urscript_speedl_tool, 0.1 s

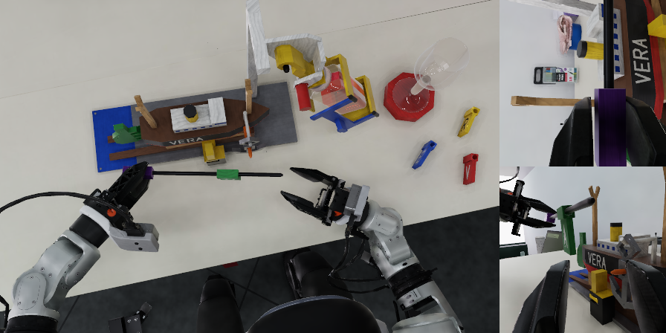R 67 717 115, -89 -32 34, 35 4 94, 34. L -160 684 126, 56 28 78, 5 93 -36, 16. Camera 844, 0 98 19, 100 0 0

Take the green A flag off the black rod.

speedl(in_tool([-0.023, -0.026, 0.054, 0.37, 0.17, 0.09]), a=5) # right
rq_move(145) # right
speedl(in_tool([0.004, -0.001, 0.003, 0.02, 0.02, 0.05]), a=5) # left
rq_move(255) # left
